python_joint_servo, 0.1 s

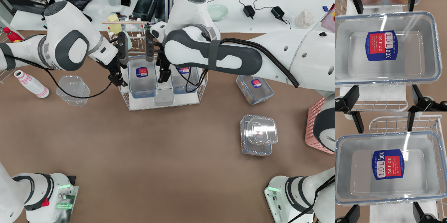R joints 40 27 8 -87 14 125 -57, 469 49 257, -4 33 -94, 99 13 0, 88. L joints -43 -4 10 -130 -20 136 64, 452 191 258, 4 -32 -95, -99 -13 1, 88. Camera 1 4 909, 40 1 -91, 1 -100 0
right.servo_j([0.698, 0.467, 0.133, -1.520, 0.247, 2.185, -0.996])
right.gripper.move(0.088)
left.servo_j([-0.752, -0.065, 0.181, -2.264, -0.351, 2.382, 1.123])
left.gripper.move(0.088)

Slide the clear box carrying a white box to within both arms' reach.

right.servo_j([0.693, 0.457, 0.131, -1.536, 0.243, 2.189, -0.998])
left.servo_j([-0.745, -0.072, 0.185, -2.273, -0.346, 2.382, 1.128])
